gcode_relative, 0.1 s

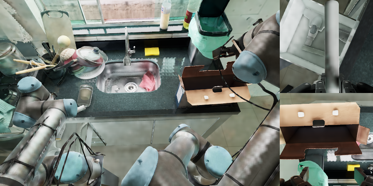R 369 -351 419, 48 1 -88, 0 100 1, 88. L 276 448 94, 0 0 -100, 91 41 0, 27. Camera -101 5 917, 53 0 -85, -3 -100 -2

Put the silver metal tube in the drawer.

T1 G91 G1 X0.0 Y0.0 Z0.0 A0.0 B0.0 C0.0 S87.6
T2 G91 G1 X-22.9 Y14.7 Z-7.9 A0.2 B0.1 C1.5 S0.3
